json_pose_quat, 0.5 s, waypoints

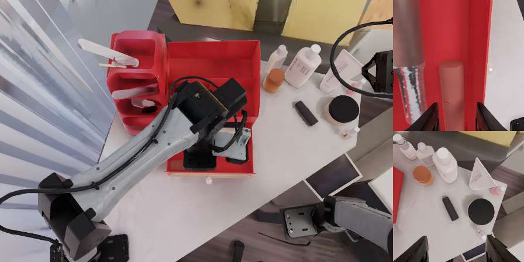R 269 -355 321, 50 -2 -87, -1 -100 2, 49. L 174 -6 149, -20 -3 -98, -97 15 19, 33. Camera 57 23 798, 28 -4 -96, -14 -99 0
{"right": {"position": [0.269, -0.355, 0.321], "rotation": [0.009, 0.966, -0.005, 0.257], "gripper": 0.049}, "left": {"position": [0.174, -0.006, 0.149], "rotation": [0.088, 0.649, -0.754, -0.053], "gripper": 0.033}}

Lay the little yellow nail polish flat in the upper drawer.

{"right": {"rotation": [0.010, 0.966, -0.004, 0.257], "gripper": 0.048}, "left": {"position": [0.200, 0.026, 0.196], "rotation": [0.200, 0.603, -0.771, 0.040], "gripper": 0.038}}
